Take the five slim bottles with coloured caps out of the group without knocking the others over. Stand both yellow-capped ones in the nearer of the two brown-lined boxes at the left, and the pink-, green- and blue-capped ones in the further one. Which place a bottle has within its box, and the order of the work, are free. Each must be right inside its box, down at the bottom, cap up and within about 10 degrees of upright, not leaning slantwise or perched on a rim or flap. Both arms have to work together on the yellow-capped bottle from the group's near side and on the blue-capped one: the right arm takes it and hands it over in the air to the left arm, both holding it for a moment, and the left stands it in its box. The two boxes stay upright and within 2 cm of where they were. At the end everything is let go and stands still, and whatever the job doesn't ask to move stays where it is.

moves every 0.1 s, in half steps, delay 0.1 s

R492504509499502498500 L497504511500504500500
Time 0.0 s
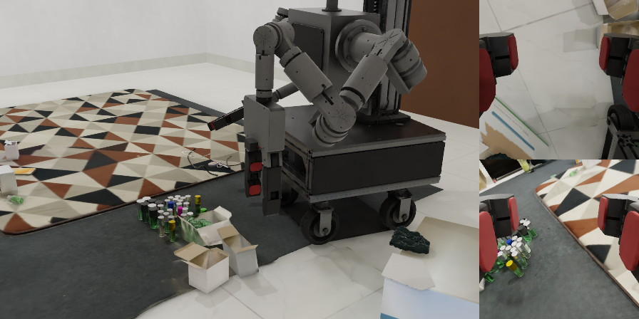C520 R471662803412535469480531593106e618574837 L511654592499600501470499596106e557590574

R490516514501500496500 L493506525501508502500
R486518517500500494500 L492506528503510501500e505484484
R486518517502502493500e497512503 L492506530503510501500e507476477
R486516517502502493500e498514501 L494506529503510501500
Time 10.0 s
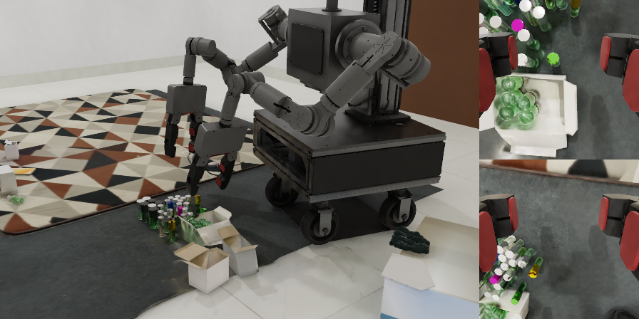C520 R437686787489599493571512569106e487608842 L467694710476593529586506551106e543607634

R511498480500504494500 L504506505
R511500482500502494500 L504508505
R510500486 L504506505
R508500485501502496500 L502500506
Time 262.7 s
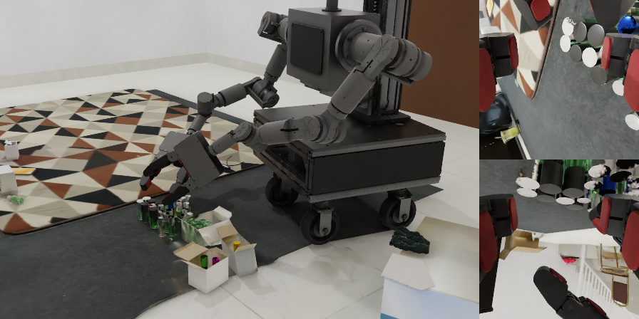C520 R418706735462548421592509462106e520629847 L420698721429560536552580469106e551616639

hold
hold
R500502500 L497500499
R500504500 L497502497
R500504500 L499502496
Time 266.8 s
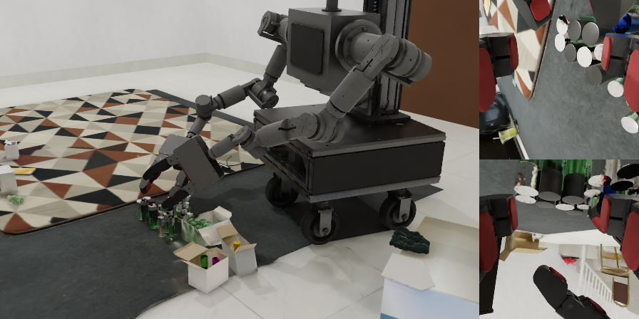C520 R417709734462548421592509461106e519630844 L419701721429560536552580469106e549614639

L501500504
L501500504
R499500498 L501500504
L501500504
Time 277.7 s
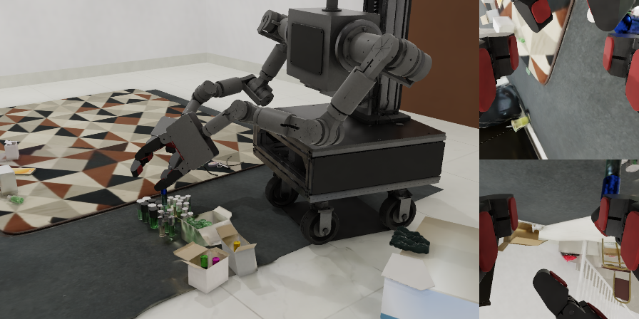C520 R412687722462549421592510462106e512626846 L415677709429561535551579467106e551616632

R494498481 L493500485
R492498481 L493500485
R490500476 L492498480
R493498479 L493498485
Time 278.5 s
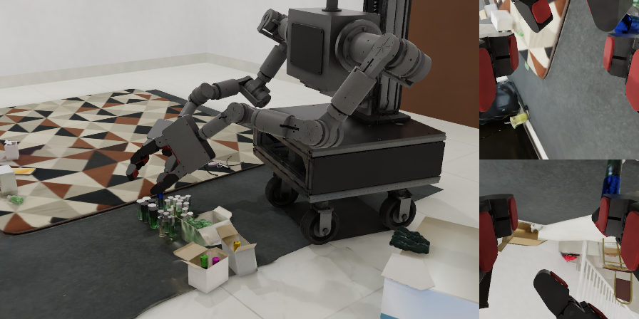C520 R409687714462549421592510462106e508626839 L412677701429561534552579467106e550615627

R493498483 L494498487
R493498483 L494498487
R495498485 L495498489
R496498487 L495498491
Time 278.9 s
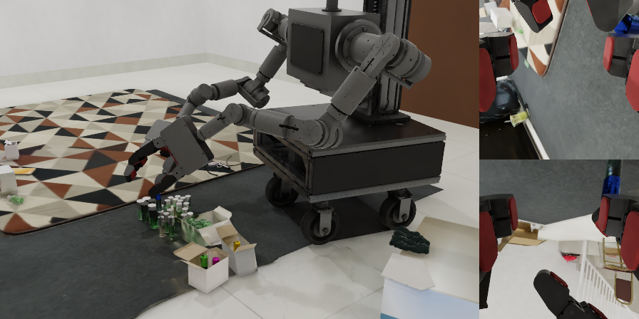C520 R408687711462549421592510462106e507626837 L411677698429561534552579467106e549615624

R496498489 L495500491
R496498489 L496500493
R496500489 L498498492
R497498490 L498498492
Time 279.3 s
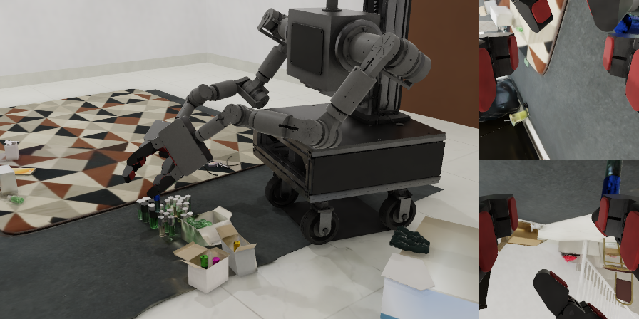C520 R407687709462549421592510462106e506626835 L410677696429561535552579467106e549614623

R497498490 L496500495
R498500492 L497498499
R498498494 L499498496
R498498494 L499498496
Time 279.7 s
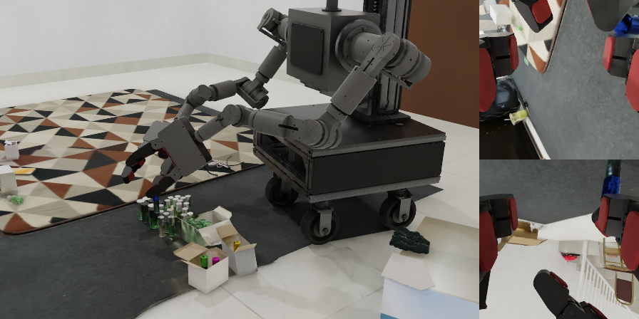C520 R406687707462549421592510462106e505626834 L409677695429561534552579467106e549614622

R498498492 L497500497e505506503
R498498492 L497500499e506506505
R498500494 L499498498
R498500494 L499498498
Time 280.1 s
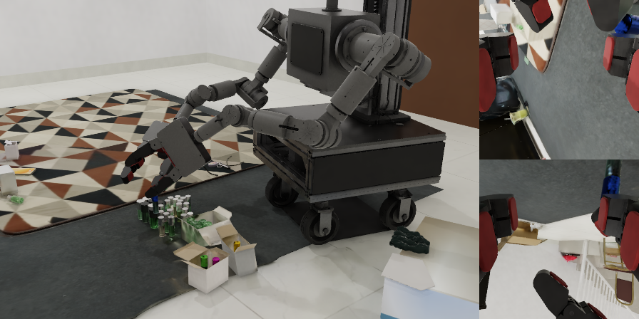C520 R406687706462549421592510462106e505626833 L409677694429561535551579467106e549614622

R498498494 L499498498
R498498494 L499500498
R498498494 L497500497
R498498494 L497498497
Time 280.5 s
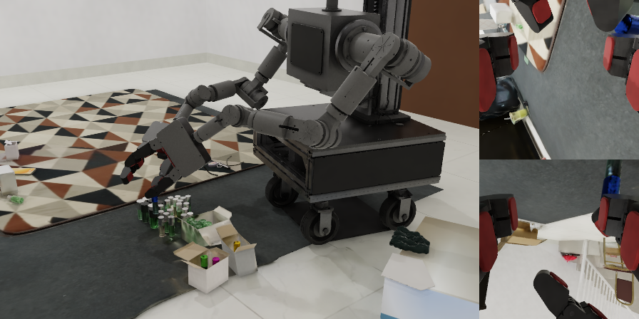C520 R406687705462549421592510462106e504626832 L409677693429561535551579467106e549614622

R498498494 L497498499
R498498494 L499498498
R498500494 L499498498
hold
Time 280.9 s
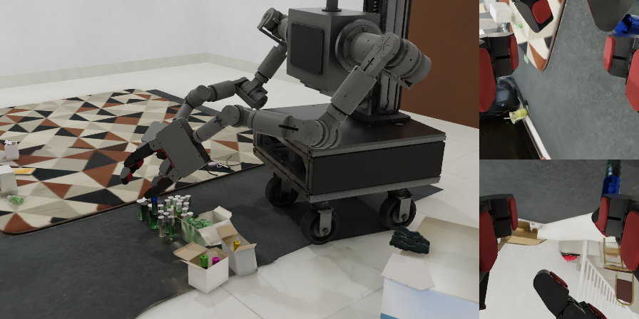C520 R405687704462549421592510462106e504626831 L408677692429561535551579467106e549614621

hold
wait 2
R495498489 L495500491
R491498478 L490500480
R493496479 L493498485
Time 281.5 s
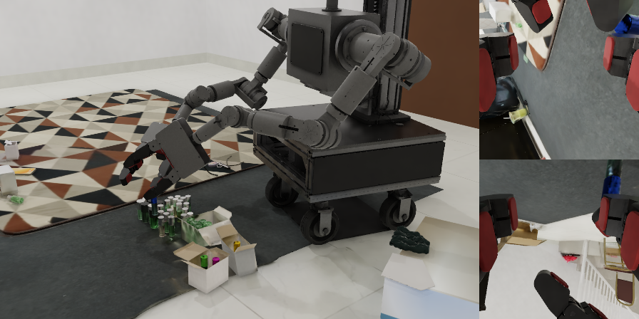C520 R405687703462549421592509462106e503626830 L408678690429561535552579467106e549613620

R493496479 L493498485
R490498476 L491498478
R493498479 L493500483
R494496481 L493500485
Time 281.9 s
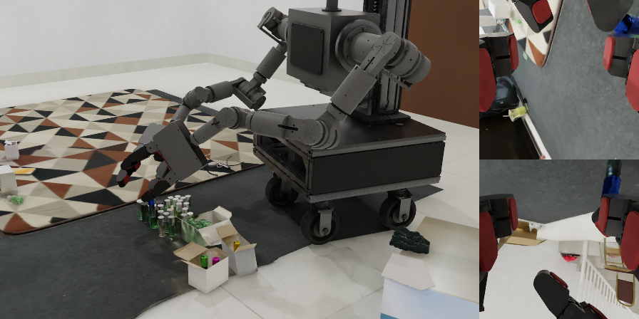C520 R403687699462549421592510462106e501625826 L406677686429561535552579467106e548612618

R492498480 L490498482
R492498480 L493498483
R494496481 L493500485
R494496481 L493500485
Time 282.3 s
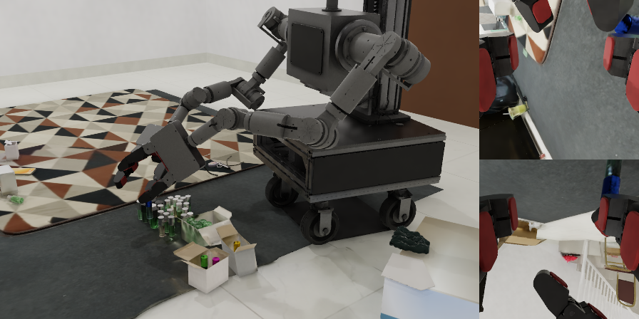C520 R402687695462549421592510462106e499624822 L404677683429561535551579467106e547611616

R494498481 L493498485
R495498483 L494498487
R496498487 L495500489
R496498487 L498500492
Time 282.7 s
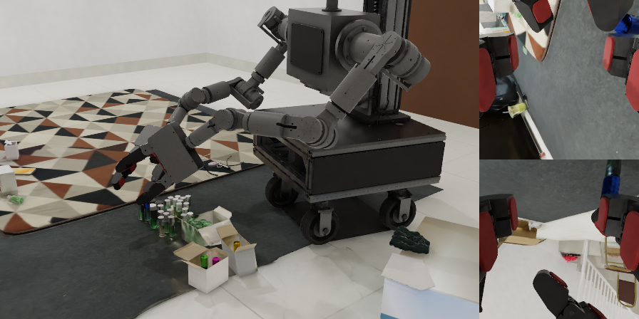C520 R400687692462549421592510462106e498623819 L403677679429561535551579467106e546610614

R496498487 L498498492
R496498489 L495498491
R497498490 L496498493
R497498490 L498500494
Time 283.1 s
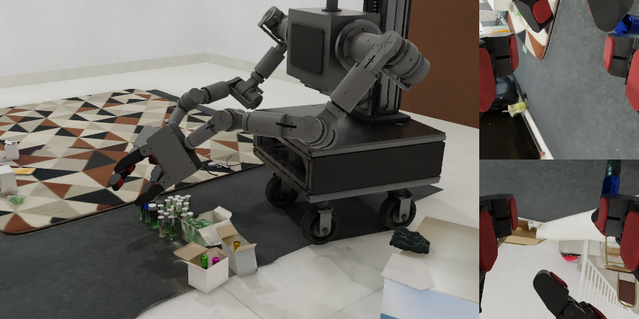C520 R400687690462549421592509462106e497623817 L402677677429561535551579467106e546609613

R498498492 L499500496
R498498492 L497500497
R498498492 L497498497
R498498492 L499498496
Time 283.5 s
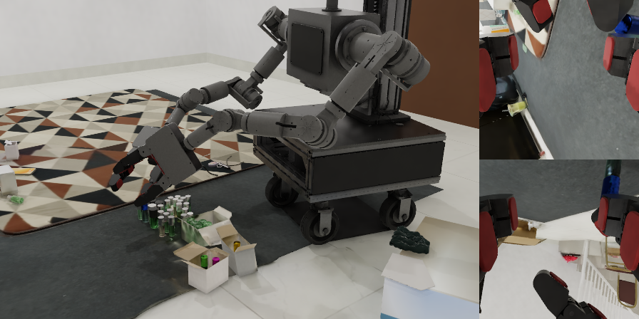C520 R399687689462549421592510462106e496622816 L402677676429561535551579467106e546608612

R498498494 L499498496
R498498494 L497498499
R498498494 L497500497
R498498494 L499500496
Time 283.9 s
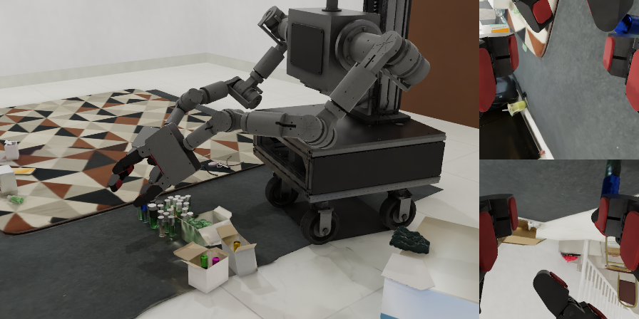C520 R399687688462549421592509462106e496622815 L402677675429561535551579467106e546608612

R498498494 L499498498
R498498492 L499498496
R500498492 L497500497
R500498494 L497500497
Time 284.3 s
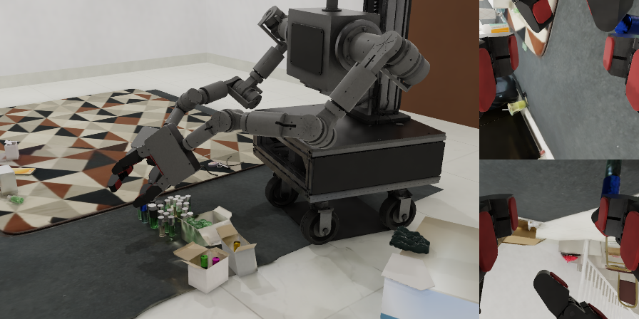C520 R398687687462549421592509462106e496622814 L401677674429561535551579467106e545608611

R498500494
R498500494 L499498498
R499498496
hold
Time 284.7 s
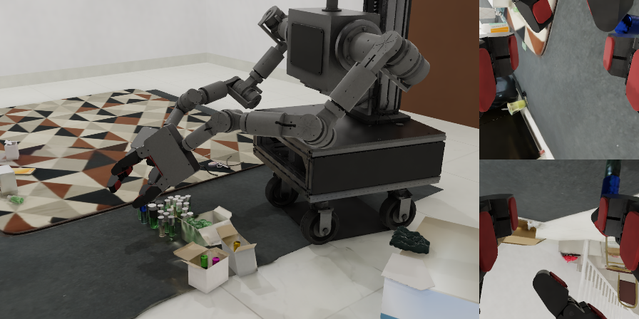C520 R398687686462549421592509462106e495621813 L401677673429561535551579467106e545607611

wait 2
R499506498 L501508502
R499512498 L499514503
R501512497 L499514503
R501512497 L501512502
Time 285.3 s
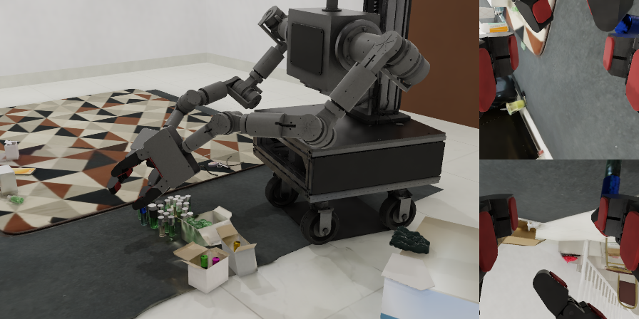C520 R398689686462549421592510462106e495621812 L401679673429561535552579467106e545607611

R499512498 L501512502
R499510498 L500512500
R499510498 L501510502
R501508497 L499508503
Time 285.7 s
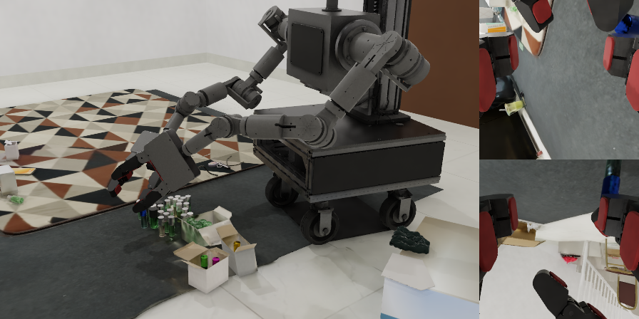C520 R398691686462549421592510462106e495621811 L401682673429561535552579467106e545608612

R501508497 L499508503
R499508498 L501506502
R499506498 L500506500
R499504498 L499506503
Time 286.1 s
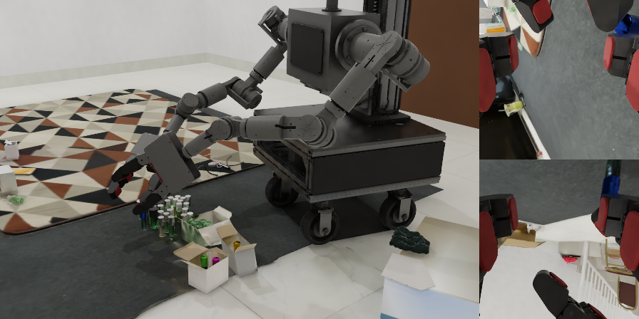C520 R398693686462549421592509462106e495621810 L401683673429561535551579467106e546608613

R499504498 L499506503
R499504498
R501504497 L501502502
L501504502
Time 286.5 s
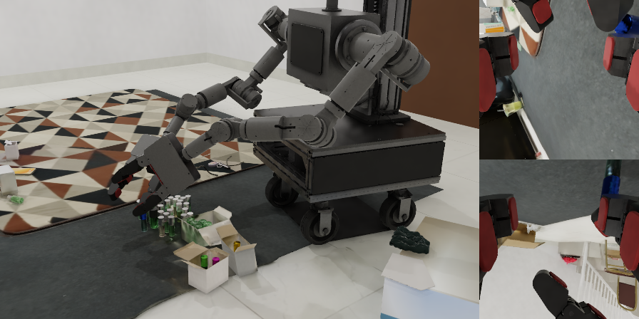C520 R398695685462549421592510462106e495621809 L401685673429561535551579467106e545608613

R499502498 L501504502
R499504498 L501504502
R501504497 L500504500
R499504498 L499504503
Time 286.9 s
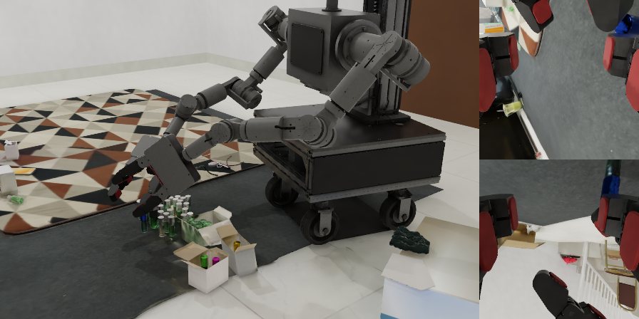C520 R398696685462549421592510462106e495621809 L401686673429561535551579467106e546608613

R500504500 L499504503
R500502500 L501504502
R499502498 L501504502
R499504498 L501504502
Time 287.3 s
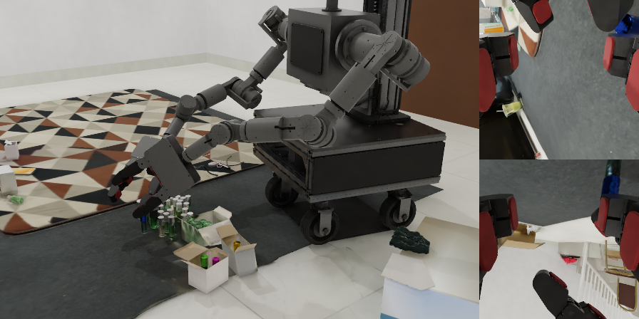C520 R398696686462549421592510462106e495621808 L401687673429561535551579467106e545608614

hold
hold
hold
hold
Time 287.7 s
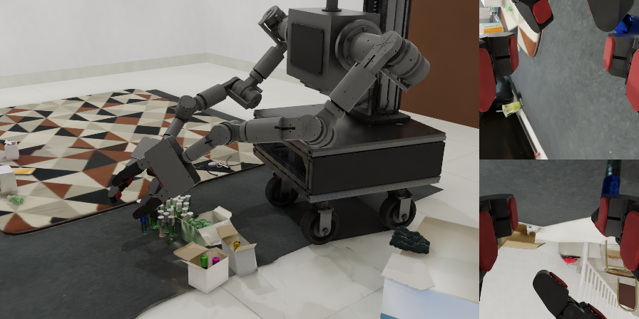C520 R398697685462549421592510462106e495621807 L401687673429561535551579467106e545608614

hold
R501508497 L501508502
R501514497 L501516502
R501512497 L499516503
R499512498 L499514503
R499512498 L501512502
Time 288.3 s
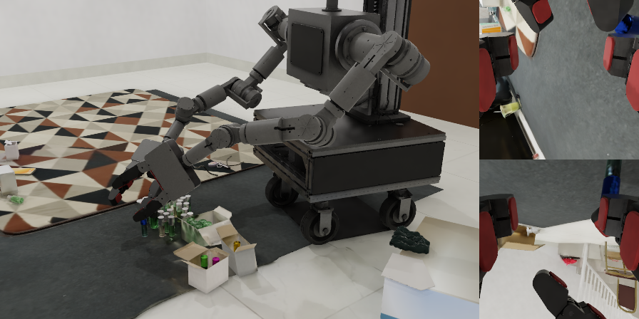C520 R398700686462549421592510462106e495620806 L401690673429561535552579467106e545608615

R501512497 L501512502
R501508497 L501510502
R499508498 L501510502
R499508498 L499508503
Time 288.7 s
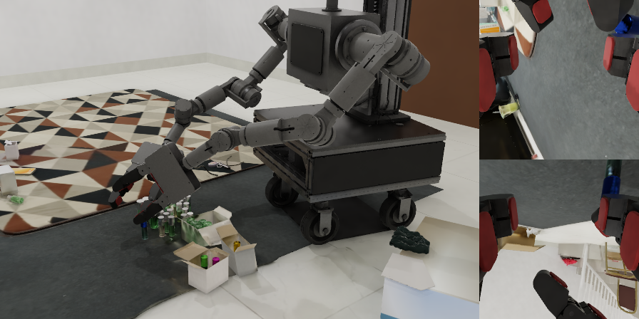C520 R398702686462549421592510462106e495620804 L401693673429561535551579467106e545608616

R501508497 L499508503
R501506497 L501508502
R499504498 L501508502
R499504498 L501506502
